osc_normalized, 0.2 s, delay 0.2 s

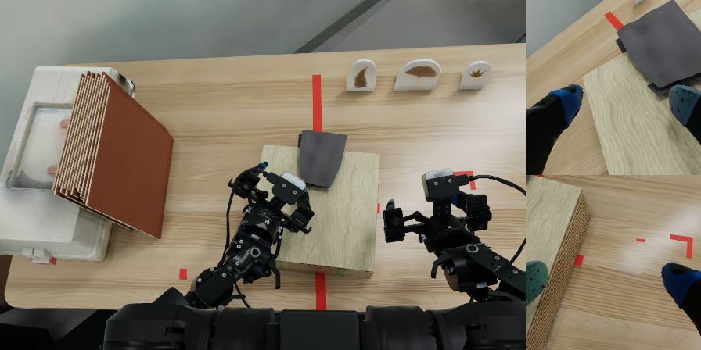R 270 -188 134, 73 10 -68, 15 -99 2, 94. L 322 56 124, 86 -25 -45, -44 -82 -38, 76. Camera 1 5 928, 37 10 -92, 2 -99 -11

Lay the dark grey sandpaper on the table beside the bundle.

[0.083, 0.168, -0.014, -0.001, -0.005, -0.059, -0.99, -0.037, 0.061, 0.000, 0.072, -0.073, -0.105, -0.57]
